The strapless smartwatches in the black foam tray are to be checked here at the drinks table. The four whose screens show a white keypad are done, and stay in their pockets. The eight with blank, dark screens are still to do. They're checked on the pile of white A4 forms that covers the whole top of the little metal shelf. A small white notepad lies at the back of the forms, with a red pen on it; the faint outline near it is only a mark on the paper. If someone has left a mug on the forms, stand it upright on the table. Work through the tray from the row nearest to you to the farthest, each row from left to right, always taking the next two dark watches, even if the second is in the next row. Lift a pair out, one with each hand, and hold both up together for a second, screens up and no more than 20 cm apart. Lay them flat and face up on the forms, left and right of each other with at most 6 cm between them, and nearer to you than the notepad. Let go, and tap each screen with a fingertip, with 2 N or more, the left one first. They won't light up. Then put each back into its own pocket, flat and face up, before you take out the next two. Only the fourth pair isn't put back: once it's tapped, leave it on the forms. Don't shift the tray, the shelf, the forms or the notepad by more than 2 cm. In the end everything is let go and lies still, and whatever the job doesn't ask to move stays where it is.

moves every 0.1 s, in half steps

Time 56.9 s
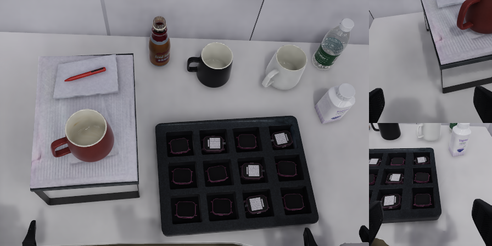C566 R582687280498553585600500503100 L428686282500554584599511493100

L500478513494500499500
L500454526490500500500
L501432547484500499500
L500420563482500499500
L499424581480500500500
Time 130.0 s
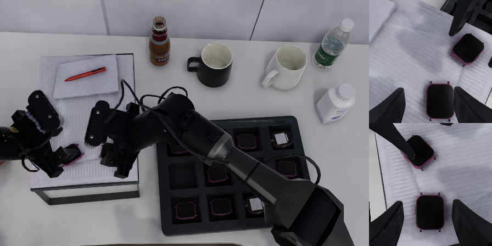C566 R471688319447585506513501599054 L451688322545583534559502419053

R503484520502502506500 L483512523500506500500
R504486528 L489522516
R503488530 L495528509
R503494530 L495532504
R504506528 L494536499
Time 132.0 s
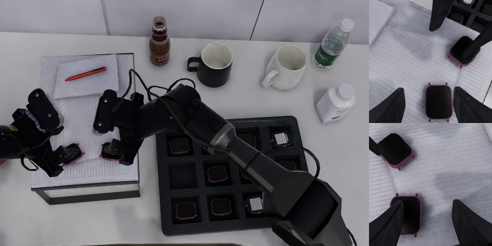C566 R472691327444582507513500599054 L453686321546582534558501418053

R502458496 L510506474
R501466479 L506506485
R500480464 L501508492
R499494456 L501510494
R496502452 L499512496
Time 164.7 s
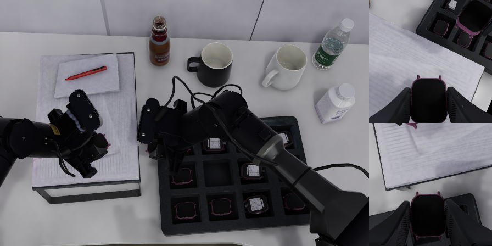C566 R497688321454588507513499599038 L469687320544585527553500415038

R580522502495494494490 L559498505501514504490
R581524501495496494490 L565500508501514504490
R581524501495496494490 L566500510502512503490
R584526501496494495490 L569502510502512503490
R586528500496494495490 L573504510502512503490
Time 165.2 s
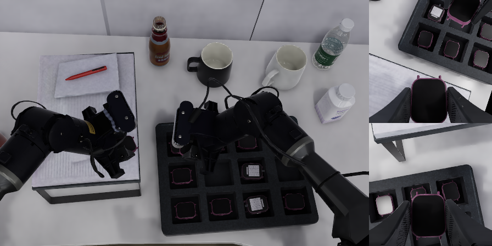C566 R513693323457590506510499599038 L483688320545587521543499410038

R586528497496494495490 L575506508502514503490
R585528495495494496490 L575508508504514502490
R585530495495494496490 L576510507504514502490
R583530497495494496490 L576510507503512500490
R584532494496494495490 L578512506503512500490
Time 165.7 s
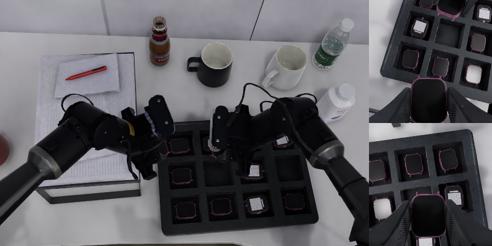C566 R531698324459591505507498600038 L499693320545588515532499405038

R584532494496494495490 L576514504504512502490
R581530493496494495490 L574514504504512502490
R582530492496494495490 L574518504504512502490
R582530492496492495490 L574520504504512502490
R575528490496492495490 L568518503504512502490
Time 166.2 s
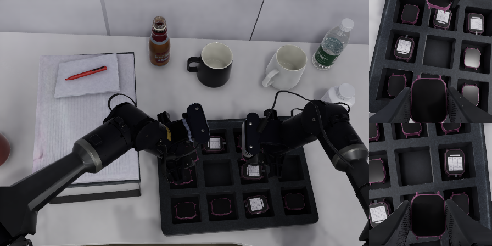C566 R548704324463593504503496600038 L515699319545589510523499403038

R575530490495492494490 L568522503502512503490
R580532489495492494490 L568526503502512503490
R568528490495494494490 L555522503502508503490
R573530490494492492490 L553530500504508505490
R577534489493490490490 L556536500504510505490
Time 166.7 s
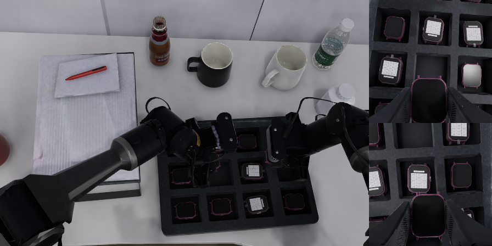C566 R562708325466594505499494600038 L527707318542590506515499401038

R573538487490490490490 L553544500504510505490
R565538486488490491490 L547548502502508503490
R542548486488492494490 L529548505504504502490
R522554486490496497490 L516542508504502499490
R510548487492498499490 L509526508506502498490
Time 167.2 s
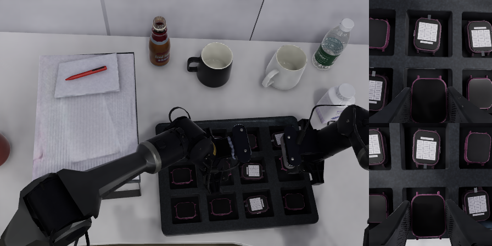C566 R571716323470596500493498600038 L534718318540592504511499401038

R507542492 L502522506
R506538498 L501520504
R505536496 L502520503
R504526495 L502512503
R502522496 L502510503
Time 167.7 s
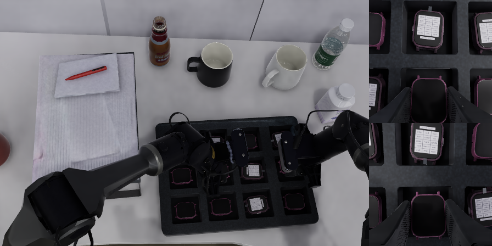C566 R572721323472596500492498600038 L534723318540592504510501400038

R502522496 L502508503
R501526494 L501510502
R501522494496504501490 L501508502
R501520494496504501490 L501508502
R501520494494502502490 L502508503
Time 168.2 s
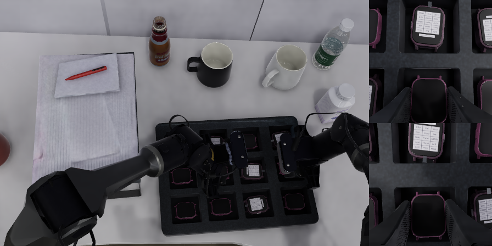C566 R572724323472596500493497600038 L534726318540592505510501400038

R499518496494502502490 L502504503
R498514494494502502490
R498510494495502504490 L500496503
R500508493495502504490 L500496503
R500508493495502504490 L500496503
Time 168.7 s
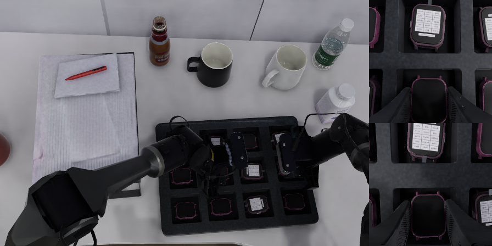C566 R572725323472596500492498600038 L534727318540591505510501400038

R501508494494504502490 L500496503
R501508494 L500496503
R499504496 L500496503
L498496501
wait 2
L500496500
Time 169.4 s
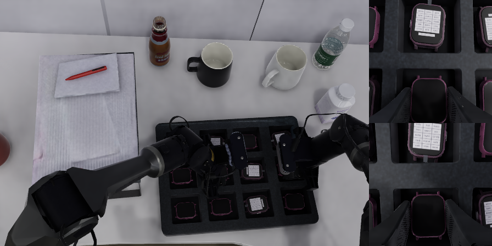C566 R572726323471596499493499600038 L534727318540591505510501400038

L500496500
R499500498500500500514 L500496500500498500514
R499500498500498500509 L500498500500498500509
R499496498500498500505 L500494500500498500505
R499492498 L500492500
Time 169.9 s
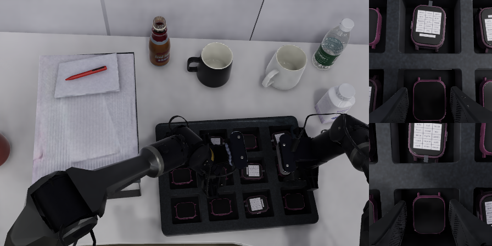C566 R572726323471596498494500600047 L534726318541591505510501400046

R500482500 L500482500
R500472500 L500474500
R500458500 L499462498
R501448502 L498456497
R504438505506500498500 L498446497
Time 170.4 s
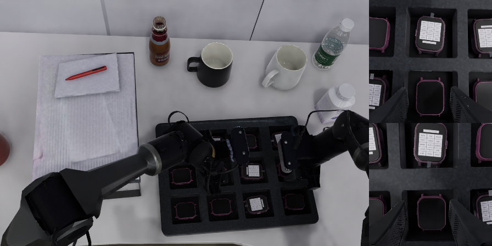C566 R571721322470595497494501600047 L534720319542591505511501401046

R506430508508500497500 L498440497
R495440516510500497500 L485446504
R484450522510500497500 L476454511
R470466530509500498500 L461468522500502507500
R458472537508500501500 L453478534499500508500
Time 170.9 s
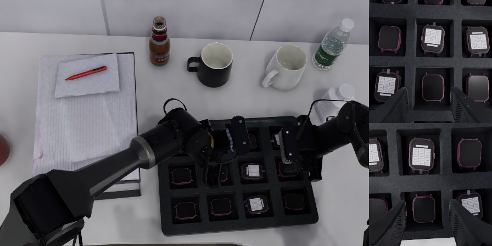C566 R569712325470595501496497600047 L531710320541591505511501401046

R450480543507500502500 L443490541500500510500
R444488548504500505500 L439496545500500510500
R441494551500500507500 L437504546500500510500
R440498554500500507500 L436510544499500508500
R441502551500498507500 L439518542499502508500
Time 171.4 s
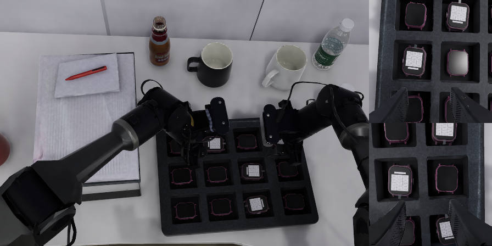C566 R558711334466594501496498600047 L520709330537593506513502401046

R446504544500498507500 L446522534499502508500
R462502532 L462520519498502507500
R471502528501498504500 L470524510496500505500
R474504525 L475528510496500505500
R475504524501498504500 L477528510
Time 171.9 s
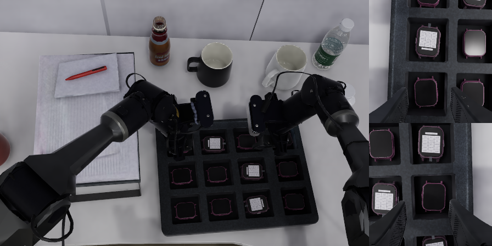C566 R552714339464593498496501600047 L513712335534594506512502401046

R482508516 L486526508
R488508514 L494528505
R493510510 L498528501
R493510510507498500500 L497528500
R493514510507498500500 L497532500
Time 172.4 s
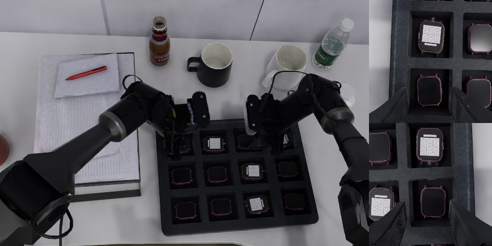C566 R551716339462593496496503600047 L511715336535593507512503401046

R495516509507498500500 L497534500
R495512509506498501500 L499528498
R495506509506496501500 L498522501
R496502508504496499500 L497516500
R495500506504496499500 L499514498
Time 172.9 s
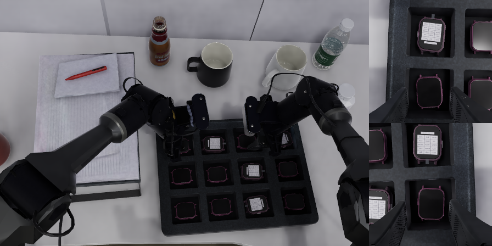C566 R550719340462593497497502600047 L511717336535594507512503401046

R495498506507498500500 L499514498
R496496508507498500500 L497514500
R496498508504498499500 L499512498
R498496504 L500508500
R498496504 L500504500
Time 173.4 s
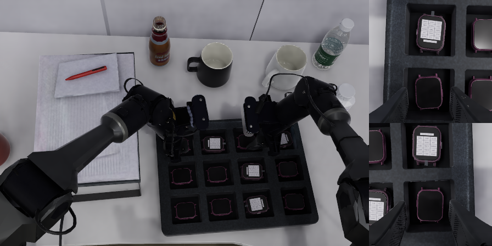C566 R550719340462593497496501600047 L511719336534594506512502401046

R501496504
R501496504
R501496504
R501498504
hold
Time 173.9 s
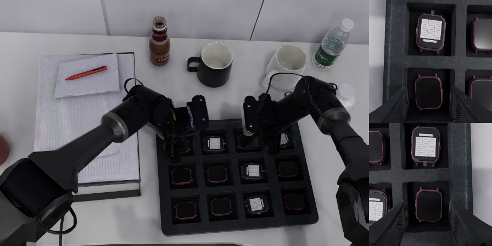C566 R550718340462593498496501600047 L511719336534594506512501401046

hold
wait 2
R500514500500498500494 L498512501500500500494
R500524500501498502494 L500522503500500500494
R502524499 L500522503
R501530494 L498526501
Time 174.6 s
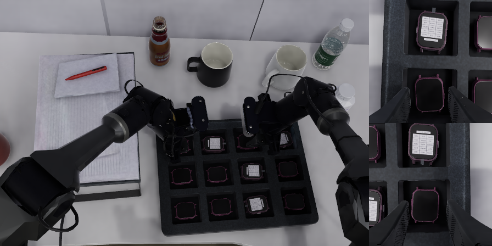C566 R550720341463593500494498600042 L511721336534594505512501401042

R498530491 L498524501
R495528491 L500520500
R497526492 L500520500
R497526492 L500520500
R498522491 L500516500
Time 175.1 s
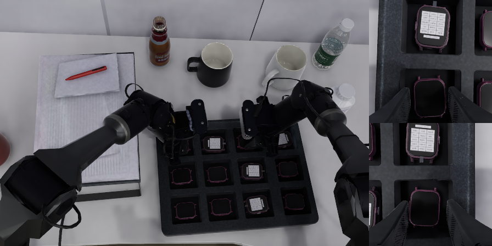C566 R550724341463593499493498600042 L511725336534594505512501401042

R497522490 L499514498
R497520490 L499512498
R497520490 L499512498
R497518490 L500512500
R498516491 L500510500
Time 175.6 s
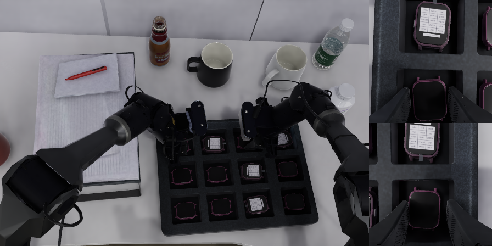C566 R550725341463593500493497600042 L511727336534594505512501401042

R497514490496502501500 L500508500
R499514488493502500500 L499504498
R499514488493504500500 L497504500
R499514488494504502500
R500514490494502502500
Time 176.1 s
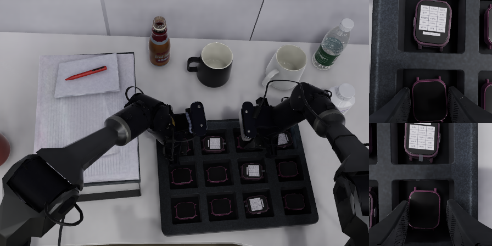C566 R550725341462593500494498600042 L511727336534594505512501401042

R500512490
R498512491
R498512491
R498510491
R498510491
R498510491
R498510491
R498510491
R498510491
R498510491
R498510491
R498500491
R500490490
R498490491
R500490493
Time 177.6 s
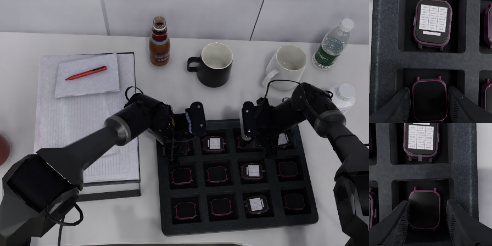C566 R550725341462592500495498600041 L511728336534594505512501401042

R500490493
R500490493
R500490493
R500490493
R499490496
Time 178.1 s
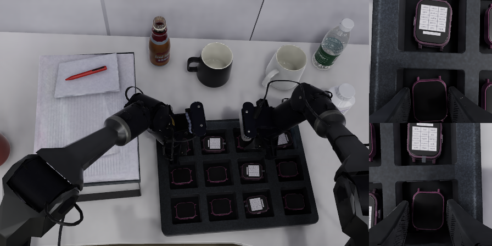C566 R550725340462592498495500600041 L511728336534594505512501401042

R501490502
R501490504
R500492507
R500492507
R500492507
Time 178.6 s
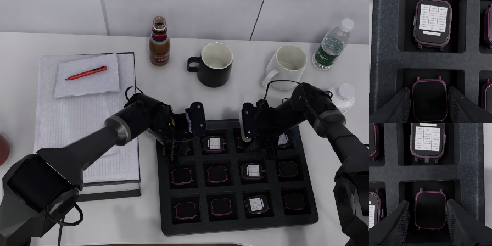C566 R550725340462592497495501600041 L511728336534594505512501401042

R499494506
R501496504
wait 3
R500502500
R500504497
R500508497
R500510497
R500512497
R500516497
R499518498
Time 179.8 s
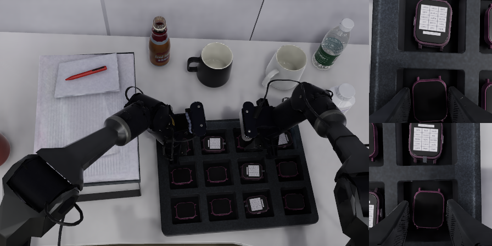C566 R550724340462592498494500600041 L511728336534594505512501401042

R500518500
R500518500
R499518498
R499516498
R499516496
R499516496
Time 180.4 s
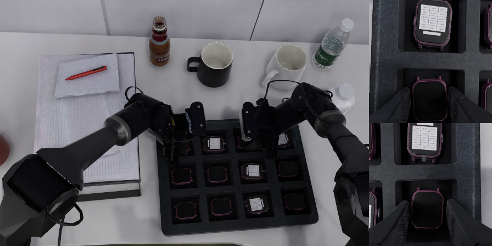C566 R550725340462593499494499600041 L511728336534594505512501401042

R500516497
R499512498
R497506500
hold
hold
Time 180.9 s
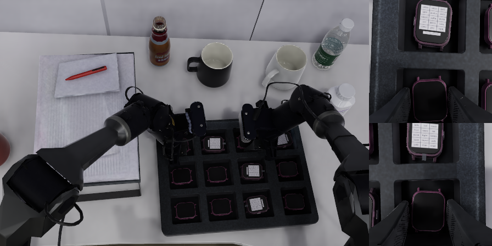C566 R550727340462593499495499600041 L511728336534594505512501401042

hold
R502500499499500498487 L500500500500500500486
R502500499499500498487 L500500500500500500486
R500500500500500500490 L500500500500500500490
R500500500500500500491 L500500500500500500490
R500496500500500500491 L502494499500500500490
R500490500 L500490500
R500482500 L500482500
R499472498 L500472500
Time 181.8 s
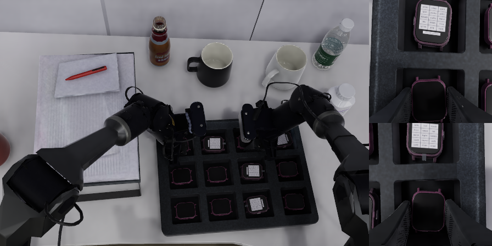C566 R550727340462592498495500600038 L511727336534594505512501401038

R499460498 L502460499
R501448502 L501448502
R501436504 L501436502
R501430502 L500430503
R488428497503502500490 L492418499503496498490
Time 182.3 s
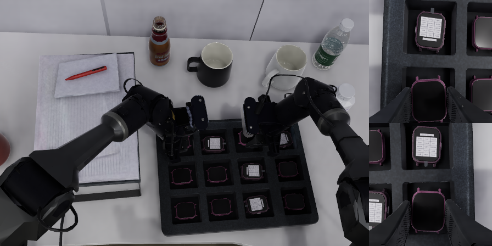C566 R549718340461592498495500600038 L511719335534594504512500401038

R473430491504504502490 L482410496502492496490
R455436487502506503490 L470408490502486493490
R445440484502508503490 L460408490504484492490
R455450487502508503490 L465430491504486495490
R451450485502508503490 L459438486502484496490
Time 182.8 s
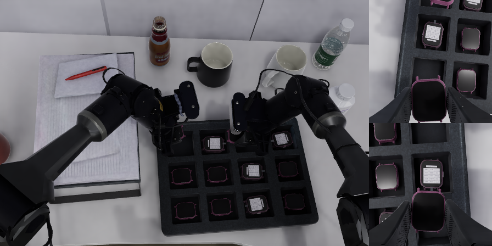C566 R540709337460592500499500600038 L506702334538592509520501402038

R442448484502510506490 L451440479499480496490
R443450485502510506490 L451444482499480496490
R439448484502510506490 L447444483502480496490
R434446483504510505490 L440446481502478496490
R435446484504510505490 L441452479502478496490
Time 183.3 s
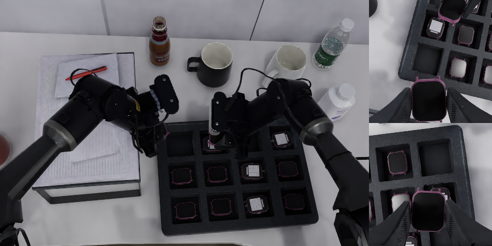C566 R527702332458591500505502600038 L496691330540590515534500406038

R433446486505510506490 L437456480502478496490
R432446484506510505490 L433460478503476498490
R435448484506510505490 L433464478502476499490
R432446484506512505490 L430468478503476498490
R429446486506512505490 L427474478503476498490
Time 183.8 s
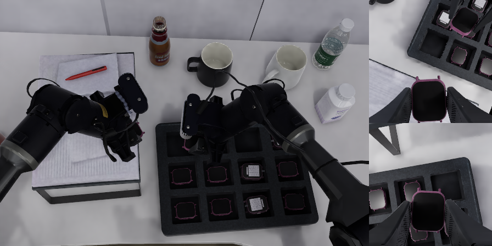C566 R513695326456590501510503599038 L483684326540589522549500413038

R433448488508512507490 L431478480503476498490
R430448488508512507490 L431482480503474498490
R429450486508514507490 L427484478505474496490
R435456492508512507490 L434486480505476496490
R438458492506512508490 L441488482505478496490
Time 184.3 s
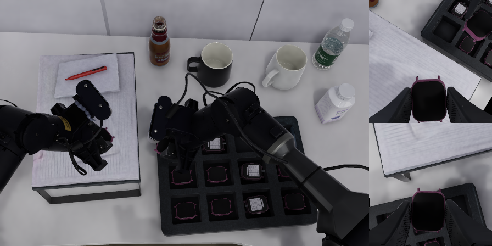C566 R499688321454589505516502599038 L469681321537588530562501422038

R445462494506510508490 L448490485505478496490
R448464495506510508490 L453492485505480496490
R459468499506508508490 L464492490505484496490
R466470501508508507490 L470492493505488496490
R472472504508508507490 L476492495505488496490
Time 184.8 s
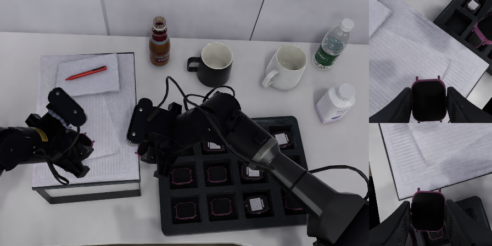C566 R491684318453588507520503598038 L460681318535587536571501430038

R474472505508506507490 L480492497505490496490
R476474505508506507490 L485492497505492496490
R479474506508506507490 L486492498505492496490
R479476506506506508490 L486492498505492496490
R479474506506504508490 L486492498506492498490
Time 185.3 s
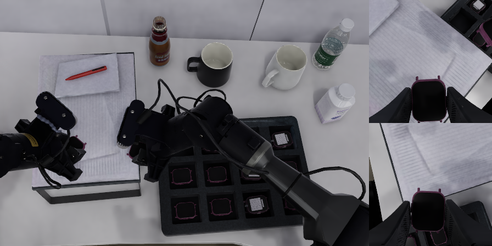C566 R487683317452587509522502597038 L457681316534586538574500433038

R480476507508504507490 L487492500506494498490
R486478508506504505490 L492492503506496498490
R490480510506502505490 L496492505506498498490
R494480512506502505490 L501492504
R494480512506502505490 L501492504
